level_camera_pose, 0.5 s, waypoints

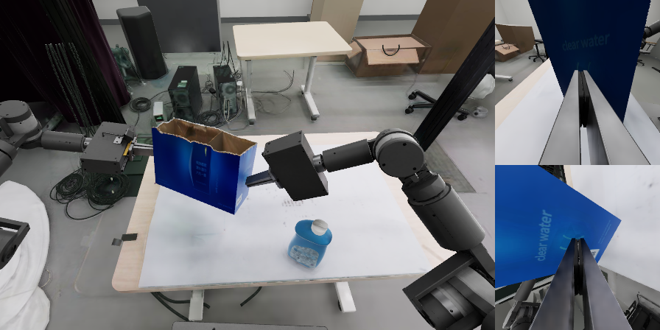R 10 451 352, -84 53 13, 51 85 -15, 0. L -243 456 458, 97 24 9, 11 -9 -99, 0. Base. Head 2 48. Camera 655, 0 74 67, 100 0 0
R503613338416553513551585485000 L439614365597524509511491401000 B500500500 E500500

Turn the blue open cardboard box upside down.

R498610339412543518532583455000 L435612364597522506515458411000
